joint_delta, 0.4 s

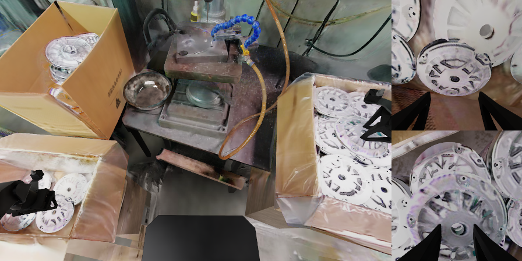R joints -15 64 18 -79 -57 56 67, 466 -458 239, 13 18 -98, 82 -58 0, 40. L joints -2 -46 -14 45 49 -13 -56, 294 580 -26, -14 3 -99, 19 -98 -6, 63. Torso joints 33. Base. Camera 218 25 668, 51 0 -86, 1 -100 0

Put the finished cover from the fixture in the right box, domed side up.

R501499500508518504488460 L500500500500500500500501 B500500500
